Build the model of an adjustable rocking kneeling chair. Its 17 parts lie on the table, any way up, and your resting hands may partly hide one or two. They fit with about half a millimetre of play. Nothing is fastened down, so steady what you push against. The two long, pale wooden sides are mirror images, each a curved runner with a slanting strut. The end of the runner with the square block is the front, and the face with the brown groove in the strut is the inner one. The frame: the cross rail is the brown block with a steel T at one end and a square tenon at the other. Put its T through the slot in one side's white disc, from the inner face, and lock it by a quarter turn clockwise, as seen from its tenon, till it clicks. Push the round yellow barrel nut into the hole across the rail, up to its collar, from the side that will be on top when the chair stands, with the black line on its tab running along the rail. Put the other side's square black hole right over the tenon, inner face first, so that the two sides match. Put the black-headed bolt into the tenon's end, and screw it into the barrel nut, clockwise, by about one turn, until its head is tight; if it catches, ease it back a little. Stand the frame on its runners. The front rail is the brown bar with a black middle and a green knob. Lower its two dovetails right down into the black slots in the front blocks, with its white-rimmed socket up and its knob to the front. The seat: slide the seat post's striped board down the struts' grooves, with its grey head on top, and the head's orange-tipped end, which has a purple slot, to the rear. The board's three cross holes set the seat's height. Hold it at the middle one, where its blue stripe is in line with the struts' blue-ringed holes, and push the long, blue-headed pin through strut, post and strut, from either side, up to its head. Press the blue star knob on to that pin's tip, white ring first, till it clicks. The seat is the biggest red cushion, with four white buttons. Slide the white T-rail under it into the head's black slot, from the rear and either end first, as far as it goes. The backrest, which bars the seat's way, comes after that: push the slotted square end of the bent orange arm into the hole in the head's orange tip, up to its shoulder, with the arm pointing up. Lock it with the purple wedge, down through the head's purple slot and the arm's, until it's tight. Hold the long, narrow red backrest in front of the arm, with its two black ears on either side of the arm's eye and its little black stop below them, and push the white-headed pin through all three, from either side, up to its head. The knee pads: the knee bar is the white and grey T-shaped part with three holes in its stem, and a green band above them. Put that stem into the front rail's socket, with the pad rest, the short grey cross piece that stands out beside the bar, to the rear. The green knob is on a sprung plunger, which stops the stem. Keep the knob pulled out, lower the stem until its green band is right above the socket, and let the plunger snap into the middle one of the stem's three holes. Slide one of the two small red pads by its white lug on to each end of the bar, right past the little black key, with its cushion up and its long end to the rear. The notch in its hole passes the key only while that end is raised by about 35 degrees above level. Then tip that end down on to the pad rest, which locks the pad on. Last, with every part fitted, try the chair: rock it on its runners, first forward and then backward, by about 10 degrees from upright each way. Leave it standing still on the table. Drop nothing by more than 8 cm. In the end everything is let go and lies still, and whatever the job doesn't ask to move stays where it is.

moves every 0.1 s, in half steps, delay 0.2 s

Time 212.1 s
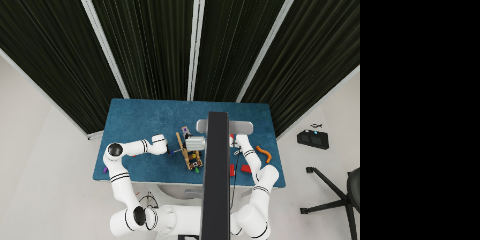C561 R517776362478581555406498466043e599730297 L487790346544574449474564572018e435692313

L512498503
L512500503
L514500505
L514500505
L514500505
